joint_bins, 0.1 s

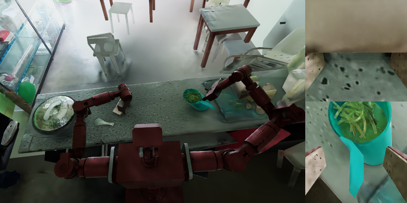R joints 20 35 3 -86 108 89 -18, 445 -396 210, 23 30 -93, 79 -61 0, 62. L joints -8 84 11 -72 -98 86 -129, 489 183 17, 3 7 -100, 89 -45 -1, 70. Camera -178 -21 1124, 55 -1 -84, -5 -100 -2

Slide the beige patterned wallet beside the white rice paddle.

128 128 128 128 128 128 128 212 128 122 128 129 129 128 135 241
